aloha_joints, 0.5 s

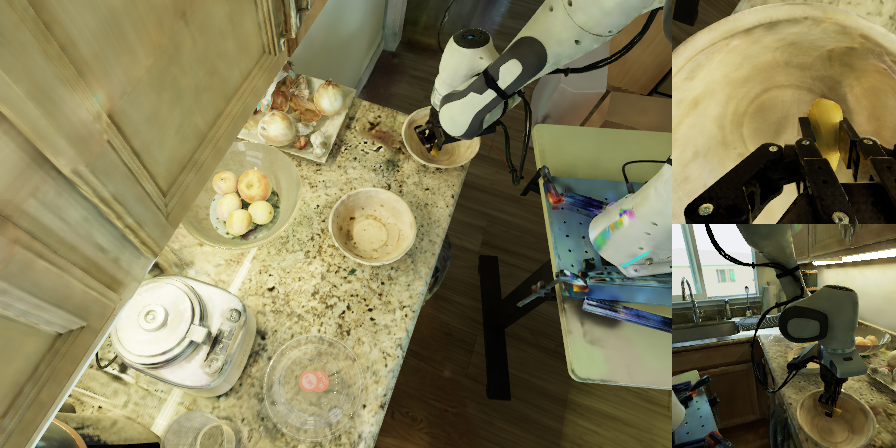R joints -11 23 -16 -139 21 162 24, 415 -247 44, 0 0 -100, 94 34 0, 23. Camera 622 471 961, 3 -45 -89, -100 -8 0
[-0.200, 0.402, -0.275, -2.425, 0.368, 2.819, 0.421, 0.26]

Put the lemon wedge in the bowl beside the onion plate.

[-0.242, 0.477, -0.232, -2.372, 0.401, 2.846, 0.381, 0.26]
